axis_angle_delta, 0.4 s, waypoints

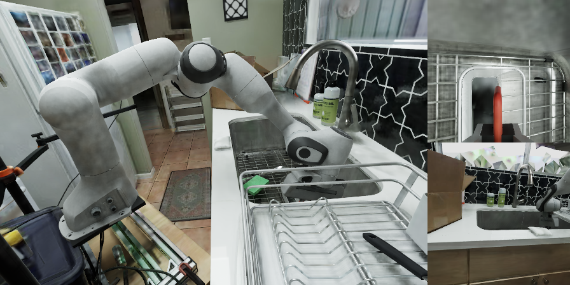R 470 -409 119, -23 22 -95, -68 66 32, 5. Camera -111 -625 677, 60 67 -44, 70 -71 -12

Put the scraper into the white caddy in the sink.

position: 0.2 -0.1 -1.2; rotation: 0.70 0.53 -0.48 0.4; gripper: 0.0
